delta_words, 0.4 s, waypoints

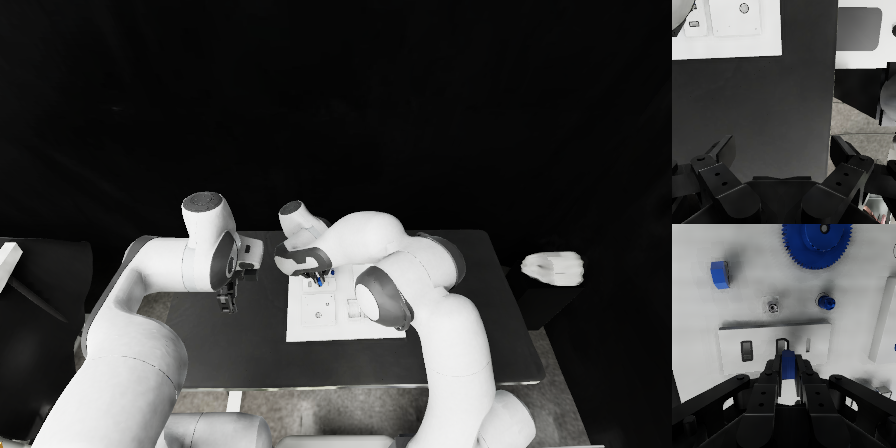R -35 1038 639, 24 96 -12, 97 -23 7, 11. L -234 786 438, -1 100 -2, 1 -2 -100, 85. Camera 1093, 2 76 65, 100 -2 0

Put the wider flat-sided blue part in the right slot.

R left 1 down 8 tipaway 0 close 11
